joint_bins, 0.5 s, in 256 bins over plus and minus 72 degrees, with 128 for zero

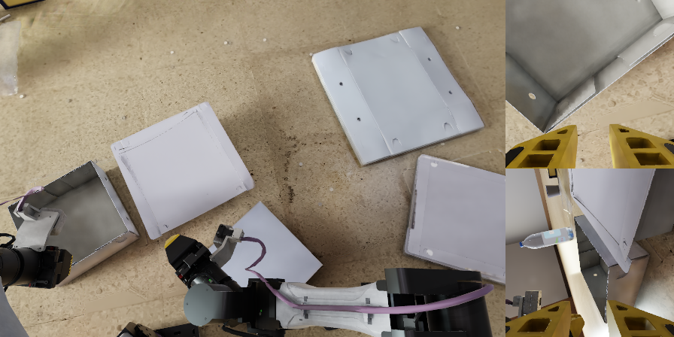R joints 78 88 37 25 37 113, 179 136 146, 74 58 -34, -34 -12 -93, 23. L joints 39 77 63 -72 6 54, 189 362 143, 13 -4 -99, -26 -97 1, 22. Camera 62 6 812, 34 -6 -94, -19 -98 0

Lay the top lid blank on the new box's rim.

done
